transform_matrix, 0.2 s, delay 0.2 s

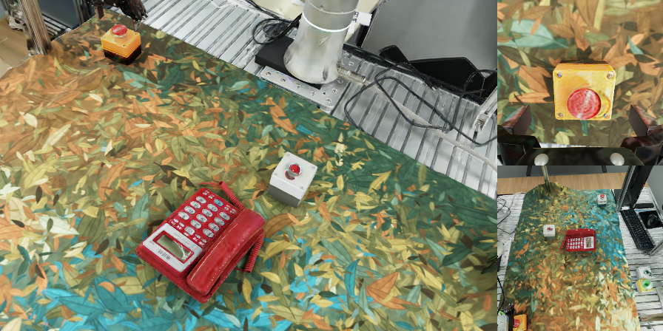R 253 -452 97, 0 0 -100, 12 -99 0, 97. Camera 923 211 777, -56 -20 -80, -48 87 11
matrix: 0.992 0.123 0.001 0.253 0.123 -0.992 0.004 -0.452 0.002 -0.004 -1.000 0.097; gripper: 0.097

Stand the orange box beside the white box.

matrix: 0.993 0.121 0.001 0.251 0.121 -0.993 0.002 -0.456 0.002 -0.002 -1.000 0.075
